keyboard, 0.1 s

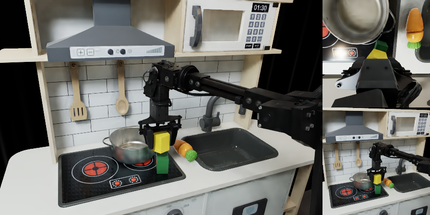R 7 270 472, 2 100 -1, 93 -1 37, 38. Camera 352, 1 37 93, 100 -3 0

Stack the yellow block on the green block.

> d1 f4 w1 q1 x38
